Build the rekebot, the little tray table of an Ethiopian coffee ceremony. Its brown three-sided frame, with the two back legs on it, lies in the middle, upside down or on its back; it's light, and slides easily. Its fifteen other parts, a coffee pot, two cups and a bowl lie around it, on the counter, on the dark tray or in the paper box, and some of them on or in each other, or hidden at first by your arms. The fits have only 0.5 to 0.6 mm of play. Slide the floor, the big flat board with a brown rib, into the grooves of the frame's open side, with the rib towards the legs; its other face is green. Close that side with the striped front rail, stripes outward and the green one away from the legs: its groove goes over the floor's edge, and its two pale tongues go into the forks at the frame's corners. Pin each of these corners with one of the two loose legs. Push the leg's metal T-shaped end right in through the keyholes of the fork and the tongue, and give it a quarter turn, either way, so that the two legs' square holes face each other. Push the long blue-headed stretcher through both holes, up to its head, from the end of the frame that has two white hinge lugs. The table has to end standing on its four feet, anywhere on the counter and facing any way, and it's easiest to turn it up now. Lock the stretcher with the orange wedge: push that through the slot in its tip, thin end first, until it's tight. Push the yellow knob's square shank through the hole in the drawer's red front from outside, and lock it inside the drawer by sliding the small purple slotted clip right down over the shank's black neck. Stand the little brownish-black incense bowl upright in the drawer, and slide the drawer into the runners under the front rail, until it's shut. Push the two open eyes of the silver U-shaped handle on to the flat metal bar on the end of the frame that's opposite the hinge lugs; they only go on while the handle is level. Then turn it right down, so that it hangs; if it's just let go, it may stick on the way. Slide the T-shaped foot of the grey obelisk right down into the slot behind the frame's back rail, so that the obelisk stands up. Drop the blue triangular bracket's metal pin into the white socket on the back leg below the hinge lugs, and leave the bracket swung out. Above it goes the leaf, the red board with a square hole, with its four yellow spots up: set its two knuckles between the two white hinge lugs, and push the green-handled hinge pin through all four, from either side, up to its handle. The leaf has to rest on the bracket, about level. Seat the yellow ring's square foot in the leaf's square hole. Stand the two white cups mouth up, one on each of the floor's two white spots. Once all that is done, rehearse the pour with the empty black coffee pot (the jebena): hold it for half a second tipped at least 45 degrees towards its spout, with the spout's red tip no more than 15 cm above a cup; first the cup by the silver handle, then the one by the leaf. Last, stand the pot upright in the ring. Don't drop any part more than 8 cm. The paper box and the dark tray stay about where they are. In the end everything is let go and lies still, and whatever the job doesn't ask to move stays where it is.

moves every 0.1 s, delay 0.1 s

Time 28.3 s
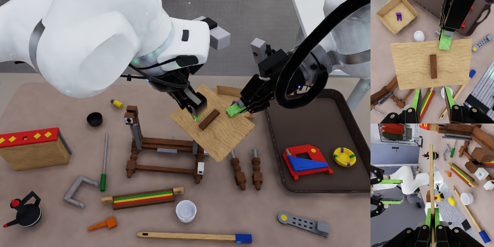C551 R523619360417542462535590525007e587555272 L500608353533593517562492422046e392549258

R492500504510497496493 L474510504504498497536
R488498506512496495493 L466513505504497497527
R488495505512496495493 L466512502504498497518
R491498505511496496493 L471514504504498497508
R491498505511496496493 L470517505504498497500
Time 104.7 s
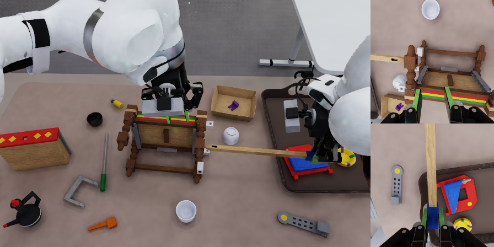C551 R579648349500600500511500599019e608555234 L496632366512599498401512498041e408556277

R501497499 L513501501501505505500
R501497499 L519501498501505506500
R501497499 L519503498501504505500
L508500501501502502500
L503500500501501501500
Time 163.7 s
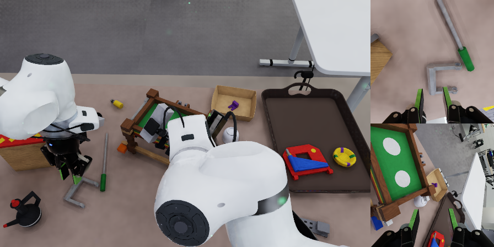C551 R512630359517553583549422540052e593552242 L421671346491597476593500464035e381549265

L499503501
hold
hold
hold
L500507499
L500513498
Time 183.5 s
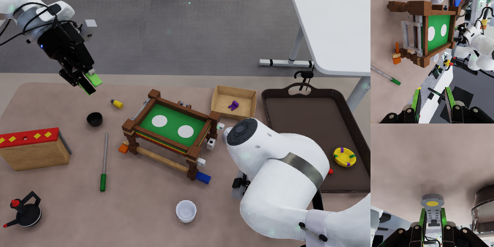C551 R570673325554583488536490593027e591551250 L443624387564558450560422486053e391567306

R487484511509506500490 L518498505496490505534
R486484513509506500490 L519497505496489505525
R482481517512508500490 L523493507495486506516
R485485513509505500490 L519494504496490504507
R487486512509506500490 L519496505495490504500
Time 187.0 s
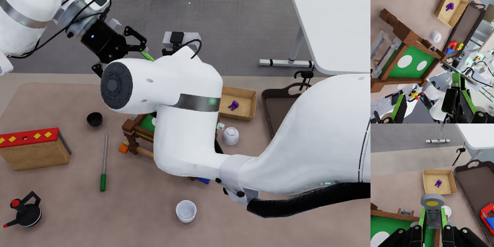C551 R508626387539565565592479466026e571556268 L472622393572564473569439539087e398561295

R488500510506503505490
R488499511507504506490
R486502513508503505490
R490503509506503504490
R494502506504502503490
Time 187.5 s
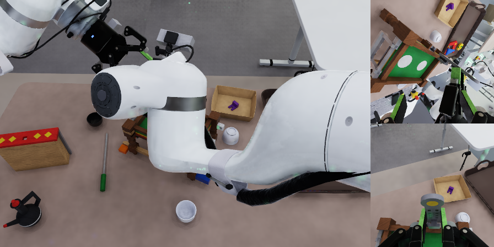C551 R502627394537560571591493458026e567558273 L472622393572564473569439539087e398561295

R496502504503501502490
R496505504502501502490
R495505504502501502490
R496504503502501502490
R496504503503501501490
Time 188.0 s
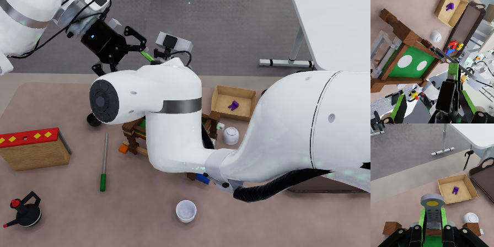C551 R500630396537558573590498456026e565559276 L472622393572564473569439539087e398561295

R497503503
R498501502
R499498501
R500498500
hold
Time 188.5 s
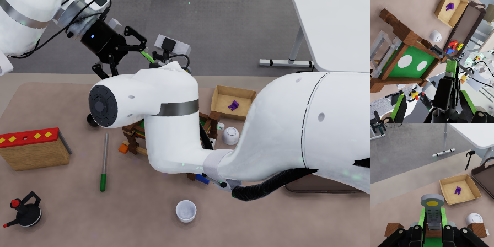C551 R499631397537557574590500455026e564560277 L472622393572564473569439539087e398561295

hold
R500502499500501501490
R500505498
R500506499
R500505500
R500503501
R500504500
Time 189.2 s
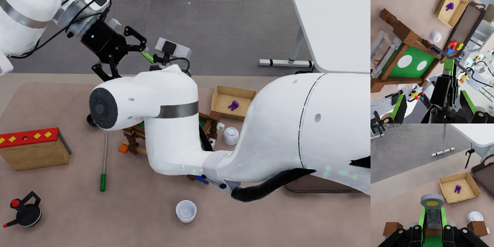C551 R499633396537557573589500455026e564560277 L472622393572564473569439539087e398561295

R499505500
R499505500
R500503500
hold
hold
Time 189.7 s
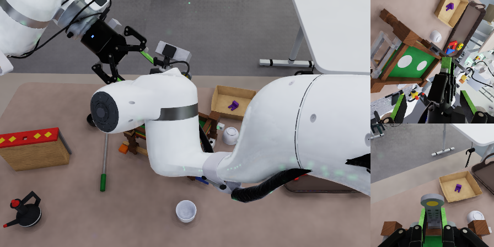C551 R499635396537557573589500455026e563561278 L472622393572564473569439539087e398561295

hold
R500504500
R500508500
R500510500
R500507500
R500505500
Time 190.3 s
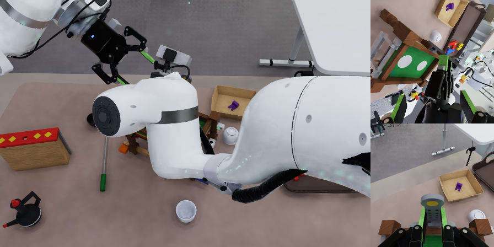C551 R499638396537557573589501455026e563561278 L472622393572564473569439539087e398561295

R500506500
R500508500
R499509501
R499505501
R500503500
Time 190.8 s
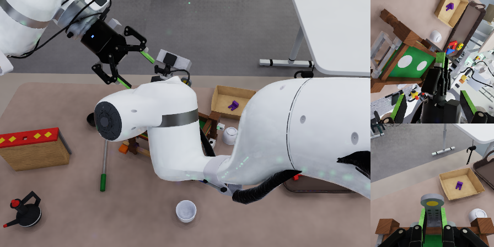C551 R499640396537557573589501455026e562561279 L472622393572564473569439539087e398561295

R500503500
R500503500
R500503500
R500503500
R499503500
R499503500
R499503500
R499503500
R499503500
R500503500
R500503500
R499503500
R500502500
hold
R500501500499500500516
R500501500499500500516
R500501500499500500516
R500498501500500499510
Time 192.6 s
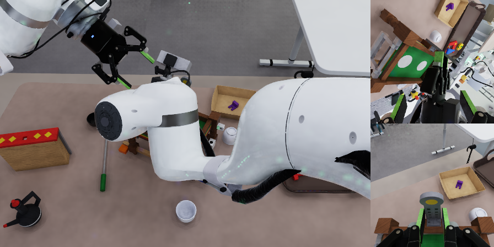C551 R499642396537558573589500455037e562562279 L472622393572564473569439539087e398561295

R500494500
R501496499
R500498499
hold
hold
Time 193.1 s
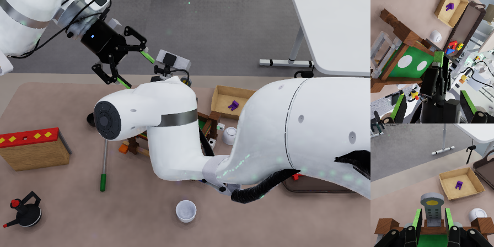C551 R499641396537558573589500455042e562561278 L472622393572564473569439539087e398561295

hold
R497494493 L495497504500498506460
R493488485 L490494509501495513460
R498477482498500500500 L490497511502495515460
R506470486496499500500 L492505508501495514465
R510470492495498500500 L491511507500495511475
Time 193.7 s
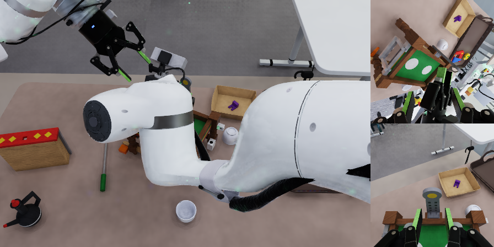C551 R497634391537558572589499455042e564560275 L469621396562575478575450543060e399561295

R517479493492497500500 L491511509502495511484
R524486493489496499500 L491511508502495512494
R529485495489495500500 L492512508502495512500
R530494494489494501500 L492514508502495511500
R531508492488494500500 L490516510502494512500
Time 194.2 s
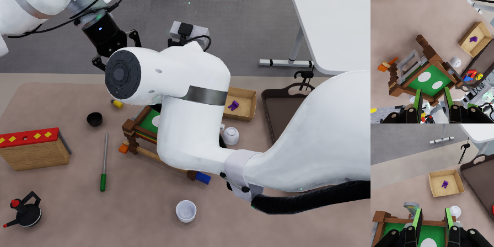C551 R509623387533569564592492462042e573555266 L465627400547587485580465549039e401561294

R529512495489495500500 L491516508502494511500
R526514495489494501500 L492518508503494512500
R525518493489494501500 L489521510504493513500
R521516495492496501500 L492517507503495510500
R508506499498498501500 L492519508504494511500
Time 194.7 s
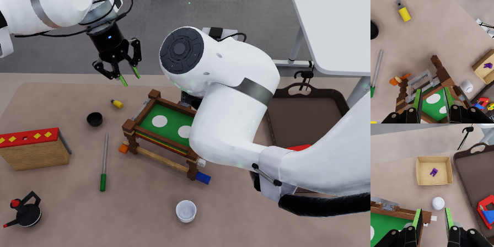C551 R524630384527581552595485473042e580552259 L460636405529596494580480557039e405562295

R498500499 L487524511505492514500
L488530512506491516500
L489530512506491515500
L486527513507491515500
L486527512507491515500
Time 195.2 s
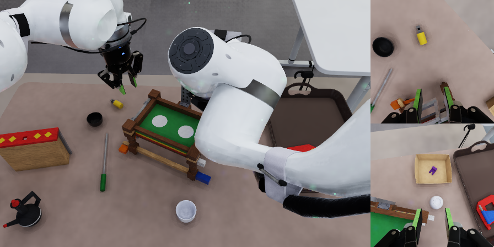C551 R524630383526582551596486475042e581552258 L454650411504600506573493568039e411565295

L487528512508491515500
L487527513509491515500
L487524511508492513500
L489520509507494510500
L491516508506495508500
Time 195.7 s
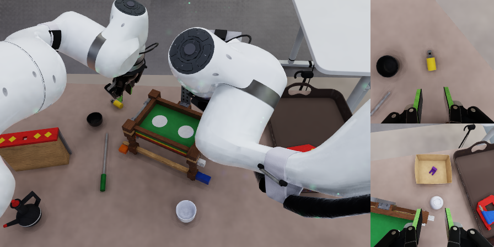C551 R524630384526582552596486475042e581552258 L447664417477596518562500578039e420571297

L495508505504497505500
L497507503502499503500
L495507504502499502500
L494510504502499502500
L497509503502499502500
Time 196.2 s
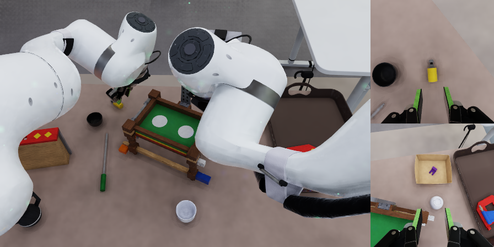C551 R524630384526582552596486475042e581552258 L444669420469593522558500581039e423574298

L498506502
L497505502501499502500
L496506503502499502500
L497506503
L499503501
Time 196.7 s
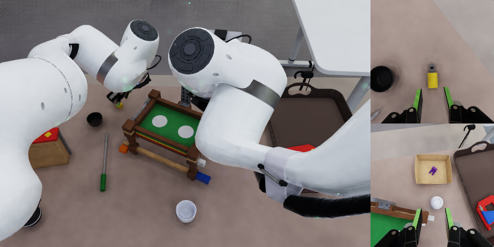C551 R524630384526582552596486475042e581552258 L443672421466591524556500583039e425576299

hold
hold
hold
hold
hold
hold
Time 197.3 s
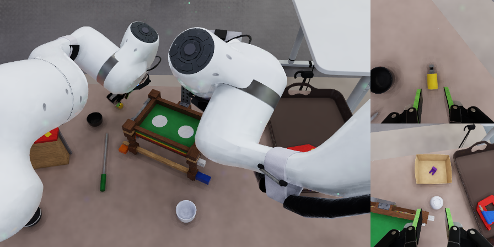C551 R524630384526582552596486475042e581552258 L443673421466591524557499582039e425576299

hold
L497507503
L495512505
L494514506
L497510504
L499506502
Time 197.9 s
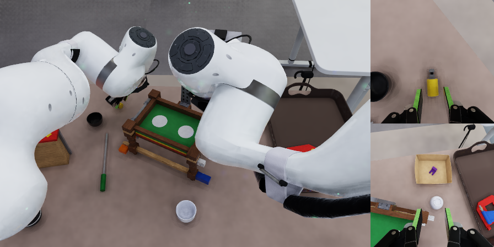C551 R524630384526582552596486475042e581552258 L441677422465591524557499582039e426577300

L498506502
L498508503
L498508503
L498508503500501500500
L499505502
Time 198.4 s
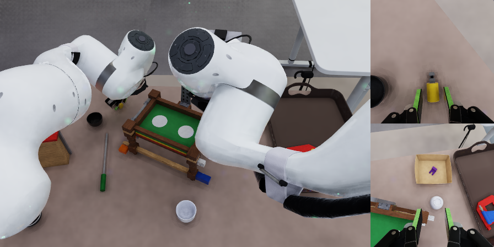C551 R524630384526582552596486475042e581552258 L440680423465591524557500582039e426579301

L500503501500500500460
L500500501500500500460
L500500501500500500463
L500500501500500500473
L500500501500500500480
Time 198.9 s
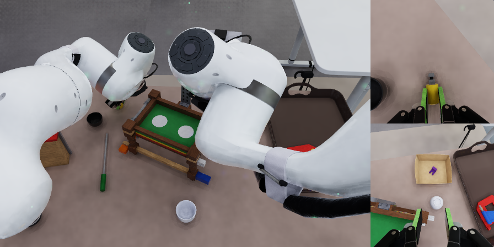C551 R524630384526582552596486475042e581552258 L439681424465591525557499582020e426579301

L500500501500500500480
R487495497497498501540 L496488495500498495480
R475490493495496502540 L491475489501497491490
R465492491493495503540 L486472482501496488490
R466499491493494502534 L486482480501496487490
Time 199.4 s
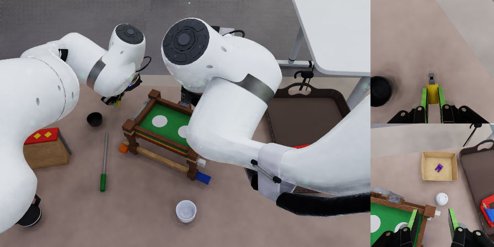C551 R516627381521585549597488480063e579553260 L436672420474594524553493584019e420572298

R468503493494494503525 L489492483501497488490
R467501492494495503515 L489491484501497488490
R466500490494494503506 L488487482500496487490
R465502490494494503500 L488487482500496487490
R466503492494494503500 L488489483500497488490
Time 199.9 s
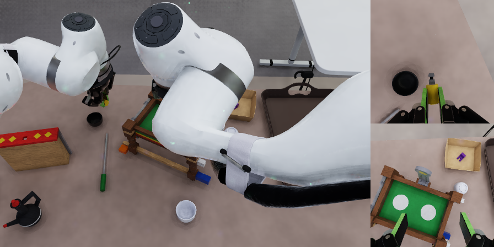C551 R498628377510590542599492492088e575554264 L429666412494597524543481588019e407560289

R466503492494494503500 L490489483500497488490
R465502491494494504500 L490489483500496487490
R465502491495494504500 L488488483500496487490
R465502491495493504500 L489488483499497487490
R465504491495493504500 L490488483499497488490
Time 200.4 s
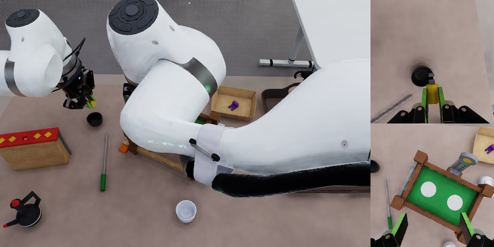C551 R480629372500594535600499505088e570556270 L423659404514596523531474591019e394554281

R465504492495493504500 L489488483499496488490
R465503492495493504500 L489488482499496488490
R465503491495494504500 L489487483498497487490
R466503491495494504500 L489487483498497487490
R465503491496493504500 L489487483498497488490
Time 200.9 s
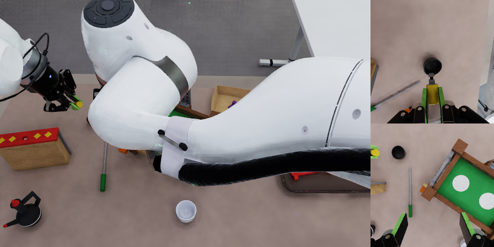C551 R462631368489596527598507516088e564560275 L416652397534592522518471594019e382551272

R465503491496493505500 L489488482498497488490
R465504491496494505500 L489488482497497488490
R465503491496493505500 L489488483497497487490
R464502491496493505500 L490488483498497488490
R465503491496493505500 L489489483498497488490
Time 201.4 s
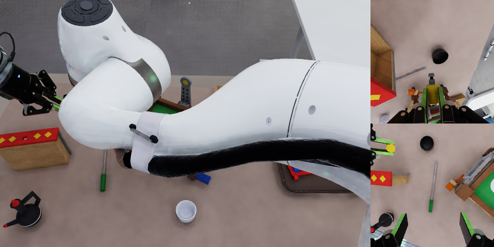C551 R446632364478596520595516526088e558564280 L410646389550584520506473596019e373550264

R465503492496493505500 L489490483497497488490
R464503491496494505500 L489490484497497487490
R464503491497494505500 L489490484497498487490
R465503491497493506500 L490490482496498487490
R465503491497493506500 L489491483496498488490
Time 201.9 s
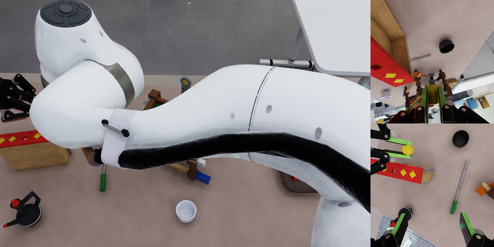C551 R428634359468594511589526536088e550571286 L404641381567572519495479598019e364551257

R466504492497493506500 L489492483496498488490
R465504492497494505500 L488493482496498487490
R469504493497495505500 L489494483496498488490
R475506495498496504500 L489496484496498488490
R481507496499497503500 L491499485496499489490
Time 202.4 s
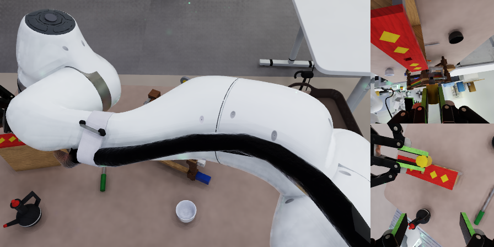C551 R410637355457590503582537545088e542581291 L396637372581556517486491599019e358553252

R483507497499497502500 L491500486497499490490
R487505497 L495499491498499493490
R494502500 L498502493498500495490
L498505495499500496490
L498507496499500496490
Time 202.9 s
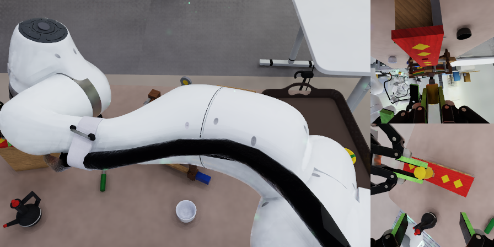C551 R405639354456590502580539547088e538585292 L393637368587547516484497599019e356553251

L499506496499500496490
L499505496499500497490
L498505496499500497490
L499504496
L500503498
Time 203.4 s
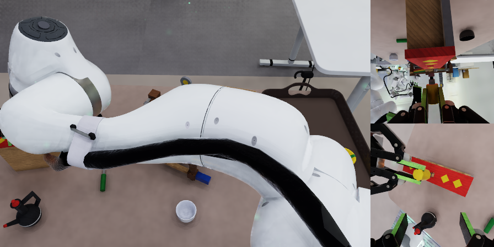C551 R405639354456590502580538546088e538585292 L391640366589543516483499599019e356553253

hold
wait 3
L501502500
L501504500500499499490
L500505500
L500505501
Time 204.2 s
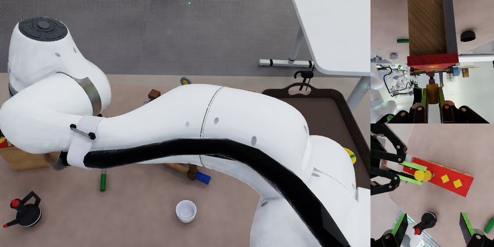C551 R405639354456590502580539546088e538585293 L392641366589542516483500598019e356553254

L500505501
L500505501
L500506500
L500507500
L501504500
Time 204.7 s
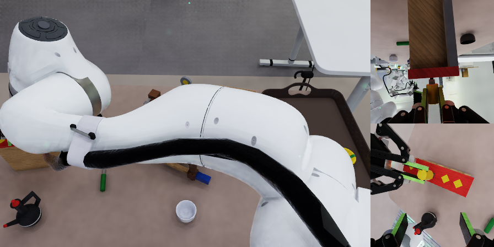C551 R405639354456590501580539546088e538585293 L391644366589542516482500598019e357553256

hold
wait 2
L500502500
L501505500
L501506500
L501507500
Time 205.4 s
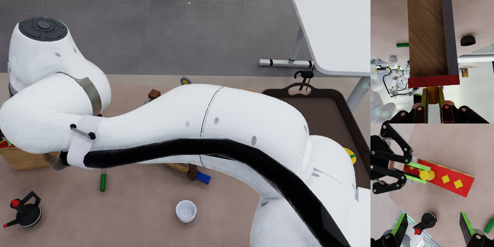C551 R405639354456590501580539546088e538585293 L392645366589542516482500598019e357553257

L501507501
L501505500
L501502500
L500502500
L500502500
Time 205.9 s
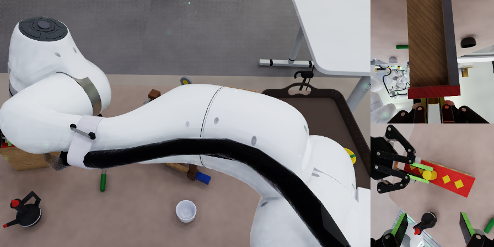C551 R405639354456590501580539546088e538585293 L392647366590541516482500598019e358553259

L500502500
L500502499
L500502499
L500502499
L500502499
L500502500
L500502500
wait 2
L500502500499500500516
L500502500499500500516
L500502500500500500516
L500498500501500500509
L499496500
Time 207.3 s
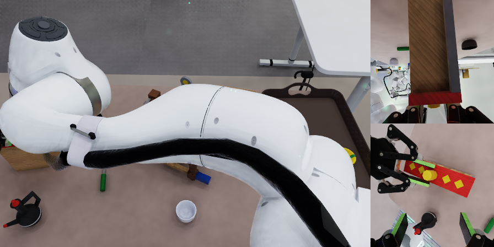C551 R405639354456590501580539546088e538585293 L392648366589542516483500599035e359552260

L500498499
hold
hold
hold
hold
R513495506498503500460 L495497499
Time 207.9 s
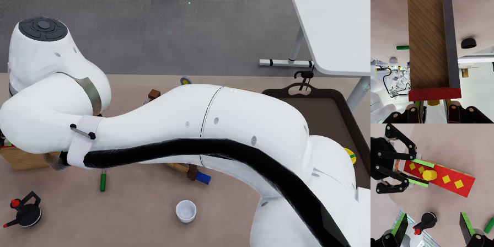C551 R405639354456590501580539546088e539585293 L392648366589542516483500598035e358553259

R525490513496506500460 L490495498
R534488517495507499460 L487493497
R533492514495507498467 L488493497
R529496513495507498477 L489494497
R518498509497505499487 L493496498
